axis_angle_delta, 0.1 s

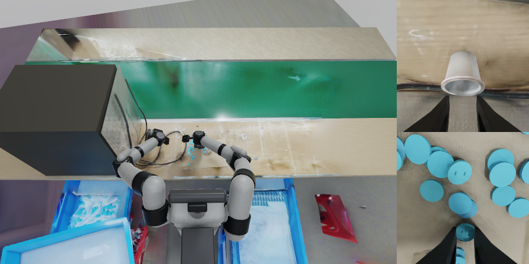R 489 -13 14, 0 0 -100, 100 -10 0, 16. L 490 317 55, 0 47 -88, -100 0 0, 25. Camera -193 -5 1337, 51 0 -86, 0 -100 0

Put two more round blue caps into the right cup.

right position: -0.2 0.0 -0.1; rotation: 0.40 -0.47 0.79 0.1; gripper: 0.7
left position: 0.0 -0.2 -0.1; rotation: -0.61 0.40 -0.68 0.2; gripper: 2.6
